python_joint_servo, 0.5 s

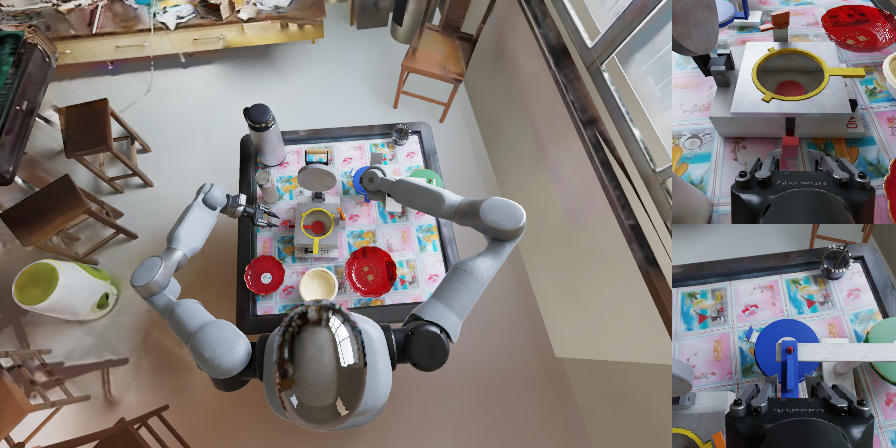R joints -148 -49 96 97 149 -15 60, 593 -203 230, 45 -8 -89, -17 -99 0, 32. L joints 11 -41 46 -62 -28 -6 69, 508 183 95, -7 -67 -74, -99 11 -1, 35. Camera 19 -27 1361, 34 -2 -94, -8 -100 0
right.servo_j([-2.576, -0.857, 1.676, 1.697, 2.600, -0.263, 1.054])
right.gripper.move(0.032)
left.servo_j([0.187, -0.714, 0.804, -1.090, -0.481, -0.105, 1.205])
left.gripper.move(0.035)

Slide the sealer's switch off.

right.gripper.move(0.033)
left.servo_j([0.599, -0.382, 0.779, -1.598, -0.716, -0.142, 0.593])
left.gripper.move(0.000)
